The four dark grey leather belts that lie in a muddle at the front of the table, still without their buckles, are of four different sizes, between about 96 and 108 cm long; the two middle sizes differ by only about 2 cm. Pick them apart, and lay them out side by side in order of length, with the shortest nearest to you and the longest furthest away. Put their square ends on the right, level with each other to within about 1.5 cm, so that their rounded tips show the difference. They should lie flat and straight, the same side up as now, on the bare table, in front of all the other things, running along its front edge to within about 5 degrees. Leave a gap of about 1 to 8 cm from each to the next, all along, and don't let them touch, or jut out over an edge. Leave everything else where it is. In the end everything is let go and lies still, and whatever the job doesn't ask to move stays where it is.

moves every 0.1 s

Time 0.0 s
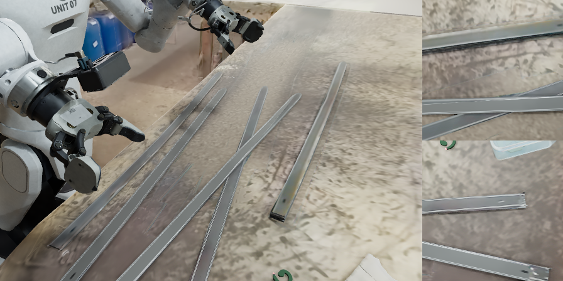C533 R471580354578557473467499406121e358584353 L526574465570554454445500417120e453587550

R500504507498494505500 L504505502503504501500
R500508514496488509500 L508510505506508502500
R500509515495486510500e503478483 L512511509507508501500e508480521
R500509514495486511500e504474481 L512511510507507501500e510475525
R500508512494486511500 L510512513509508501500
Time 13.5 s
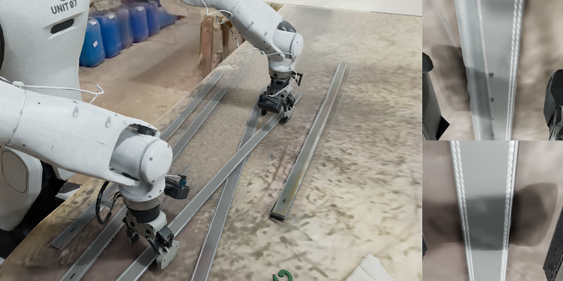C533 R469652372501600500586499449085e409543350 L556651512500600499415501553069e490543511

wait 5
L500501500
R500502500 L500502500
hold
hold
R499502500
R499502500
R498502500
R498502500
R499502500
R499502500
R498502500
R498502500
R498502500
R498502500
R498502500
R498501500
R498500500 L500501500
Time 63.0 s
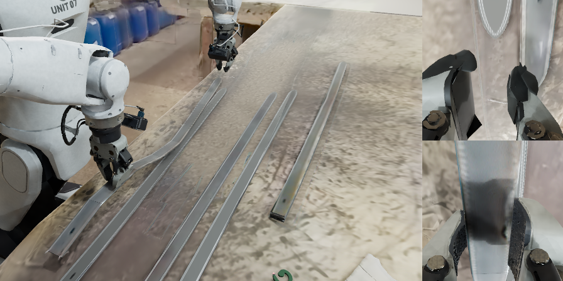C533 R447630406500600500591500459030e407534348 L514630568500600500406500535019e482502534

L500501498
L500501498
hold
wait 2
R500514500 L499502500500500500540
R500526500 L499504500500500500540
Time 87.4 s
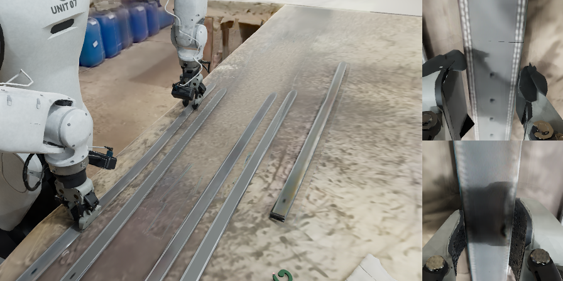C533 R428648394500600500591500459031e391543340 L484649533500600498406501534030e485506524

R503470503 L501471500
R504466503 L503466499
R504464503 L503464499
R503464503 L503464500
R503478502 L503478501
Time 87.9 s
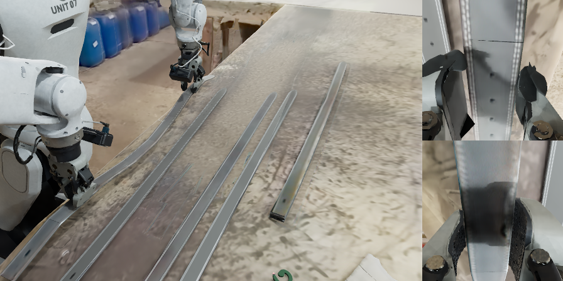C533 R429633394499600500591501459031e387536339 L484634532500600499406501534030e478492522

R504491501 L504492501
R501498502 L502498500
R501498502
R501499502
R501499502
R501499502
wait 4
R512497495 L513498494
R523495490 L527495488
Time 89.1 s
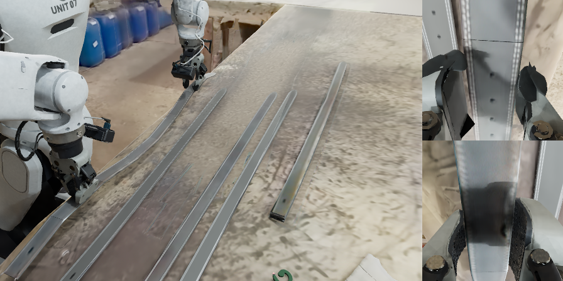C533 R432631394500600501592501460031e387535339 L487632531500600499406500534030e477490521

R520496491 L524496489
R520497491499502500490 L524496489500502499490
R524496489 L528496487
R523496489 L528497487
R523498489 L526498488
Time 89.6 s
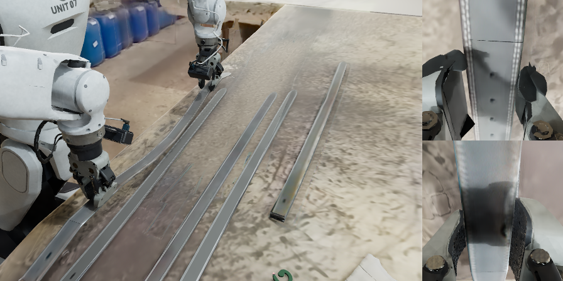C533 R442629389500600500591500459031e392534340 L500630526500600499406501535030e477490518

R526499488500501500490 L529498486
R523498489 L526499487
R522501490 L526501487500502499490
R526503488500501500490 L529503486
R522503490 L526503488
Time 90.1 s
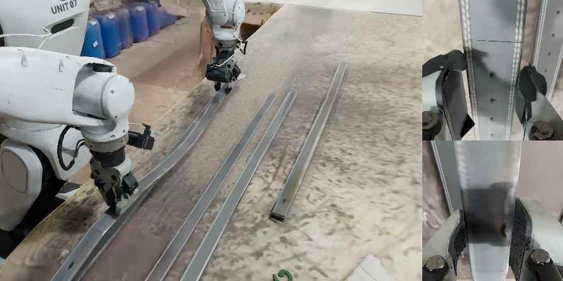C533 R455629383500600500591500458031e397533342 L513629519501600500407501536030e480494515

R520510491 L523510489
R522517490500501500490 L525517487
R516515491 L520515489
R507520495 L510521495
R503526498 L504526498500501501490
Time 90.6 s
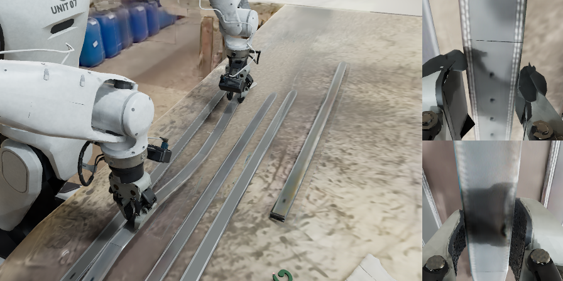C533 R463636380502600500590499457031e402537345 L522637515501600500407501537030e484503512

R500528498 L501527499
R499519499e502515502 L501517499
R498515499e500513501 L500514500
R498514499 L501514500
R498514497 L500514500
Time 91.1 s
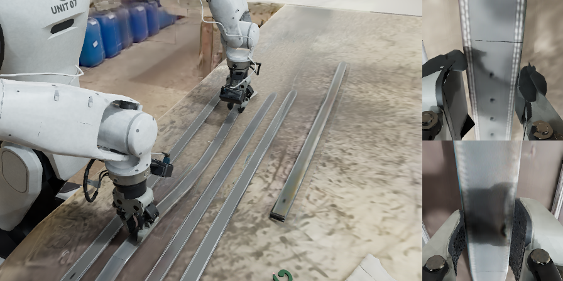C533 R463644380501600500590499457031e403542346 L523644515500600500407501538030e487510512

R498512498 L500512500
R498511499 L500510500
R498509499 L500509500
R498509499 L500508500
R498509499 L500508500e502506505
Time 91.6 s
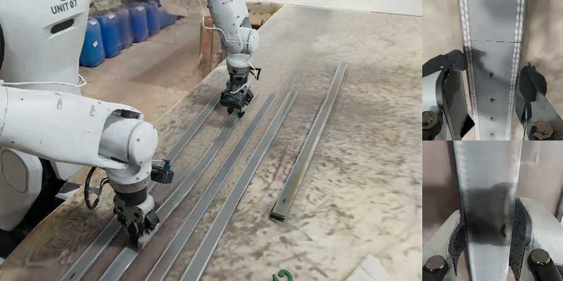C533 R463648379501600500590499457031e404545346 L523649516500600500407501538030e488514511

R498509499 L500508500
R498506499 L499505500
R498504499 L499503500
R499503499
R499503499
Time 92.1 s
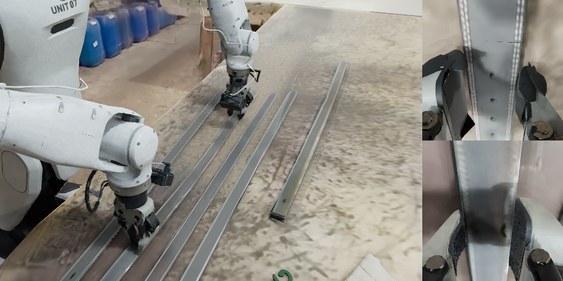C533 R463650379501600500590499457031e404545347 L523650516500600500407500537030e489515512

R498502500
R499502500
hold
hold
hold
hold
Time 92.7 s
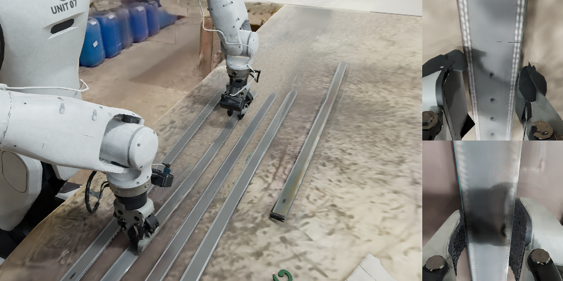C533 R462650379501600500590500457031e404546347 L523651516500600500407501537030e489515513

R500500500500500500528 L500500500500500500528
R500500500500500500528 L500500500500500500528
R500500500500500500520 L500500499500500500519
hold
hold
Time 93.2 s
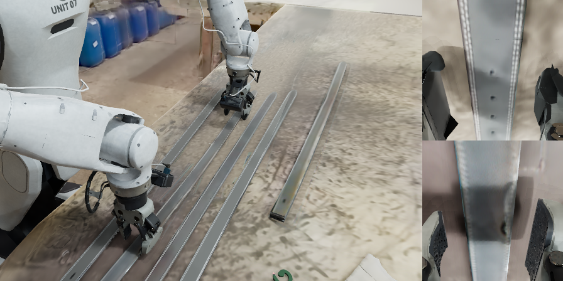C533 R462650379501600500590500457057e404545347 L523651516501600500407501537056e488514513

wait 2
R499485501 L499485500
R498471501 L497471501
R494461506501499499500 L488463504
R489459512500497499500 L477462507500499499500
R484470517500497499500 L469473510
